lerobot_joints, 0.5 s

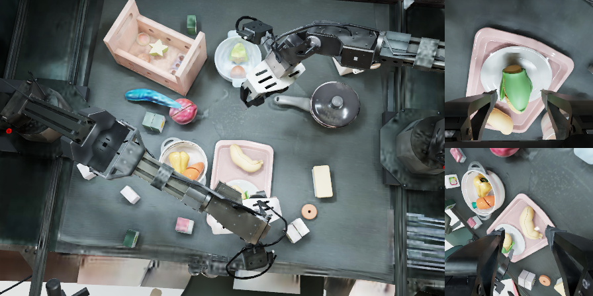R joints -17 2 16 27 53 22, 40 -34 173, -25 43 -87, 57 -66 -49, 46. L joints -23 51 -43 10 93 46, -168 -28 43, 23 10 -97, -33 95 2, 61. Camera -229 14 939, 21 1 -98, 8 -100 1
{"right_j1.pos": -16.9, "right_j2.pos": 1.6, "right_j3.pos": 15.6, "right_j4.pos": 27.2, "right_j5.pos": 53.0, "right_j6.pos": 21.8, "right_grip.pos": 73, "left_j1.pos": -23.1, "left_j2.pos": 51.3, "left_j3.pos": -43.1, "left_j4.pos": 9.6, "left_j5.pos": 92.5, "left_j6.pos": 46.5, "left_grip.pos": 98}

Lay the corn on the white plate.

{"right_j1.pos": -16.9, "right_j2.pos": 1.6, "right_j3.pos": 15.6, "right_j4.pos": 27.2, "right_j5.pos": 53.0, "right_j6.pos": 21.8, "right_grip.pos": 74, "left_j1.pos": -26.6, "left_j2.pos": 39.6, "left_j3.pos": -33.0, "left_j4.pos": 8.9, "left_j5.pos": 94.1, "left_j6.pos": 43.5, "left_grip.pos": 100}
